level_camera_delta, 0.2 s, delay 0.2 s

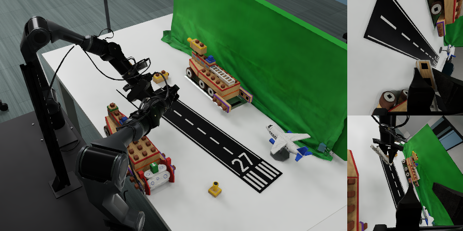R -20 754 928, 26 37 89, 65 -75 12, 52. L -92 889 1094, 61 77 -21, 71 -64 -29, 31. Camera 994, 0 67 74, 100 0 0

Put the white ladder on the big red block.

R424475467531458490501 L509427389443515487469
